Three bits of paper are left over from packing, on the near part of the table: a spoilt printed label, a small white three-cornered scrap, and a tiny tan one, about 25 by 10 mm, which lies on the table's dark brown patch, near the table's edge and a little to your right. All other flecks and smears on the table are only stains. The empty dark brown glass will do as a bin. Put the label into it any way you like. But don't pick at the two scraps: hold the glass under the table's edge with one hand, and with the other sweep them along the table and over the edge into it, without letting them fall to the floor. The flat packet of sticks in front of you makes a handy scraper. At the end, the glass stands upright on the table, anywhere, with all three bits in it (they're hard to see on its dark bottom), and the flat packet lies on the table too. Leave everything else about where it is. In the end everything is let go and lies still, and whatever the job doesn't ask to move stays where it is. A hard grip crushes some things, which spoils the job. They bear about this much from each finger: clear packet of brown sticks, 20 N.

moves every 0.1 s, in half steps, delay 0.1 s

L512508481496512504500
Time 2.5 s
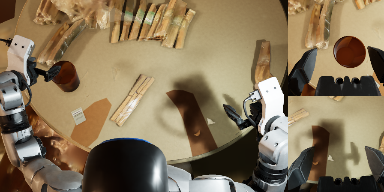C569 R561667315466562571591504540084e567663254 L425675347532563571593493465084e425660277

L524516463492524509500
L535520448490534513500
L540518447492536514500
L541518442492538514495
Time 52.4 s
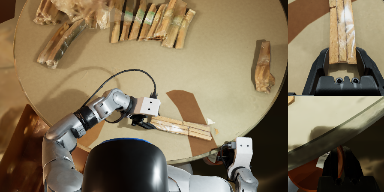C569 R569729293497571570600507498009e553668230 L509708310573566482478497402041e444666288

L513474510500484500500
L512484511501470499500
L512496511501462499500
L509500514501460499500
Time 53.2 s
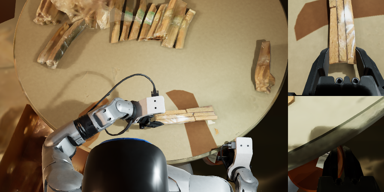C569 R569729293497571570600507498009e553668230 L513706314575565508512498401041e443670284

L510502510501470499500
L507500507500478500500
L503498506501490501500
hold
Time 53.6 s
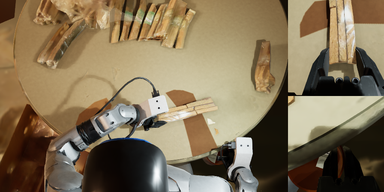C569 R569729293497571570600507498009e553668230 L514707315573565519526498404041e445673282

hold
hold
L503498497
hold
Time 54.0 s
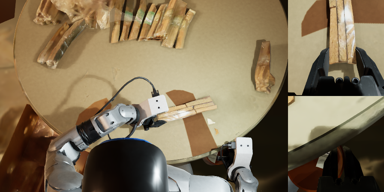C569 R569729293497571570600507498009e553668230 L514706315573566520527499404041e445673282

hold
hold
hold
L503510497499500504509
L505520494497500509500
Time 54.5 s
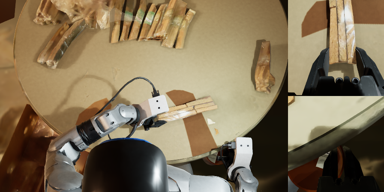C569 R569729293497571570600507498009e553668230 L515706315573565520527499404041e445673282

L505526491496502513500
L505526491498502517500
L506518479499506516500
L508514466498510514500
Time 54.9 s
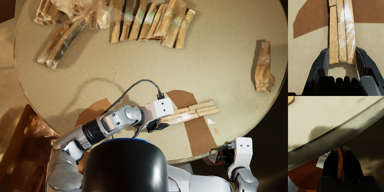C569 R569729293497571570600507498009e553668230 L517709313569570517526498403042e448673283

L509508459498512514500
L513504454499514513500
L511502453499516513500
L509504453499516513500
